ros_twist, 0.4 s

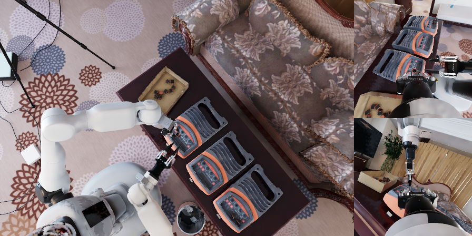R 556 74 170, 94 34 -8, 34 -82 46, 39. L 597 119 162, 22 -40 -89, -91 -41 -4, 21. Camera 500 -24 1447, 11 16 -98, 84 -55 0

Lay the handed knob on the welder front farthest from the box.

right_twist: {linear: {x: 0.000, y: 0.000, z: -0.002}, angular: {x: 0.00, y: 0.00, z: 0.00}}
right_gripper: {position: 0.040}
left_twist: {linear: {x: -0.004, y: -0.048, z: 0.014}, angular: {x: -0.01, y: 0.01, z: -0.01}}
left_gripper: {position: 0.010}
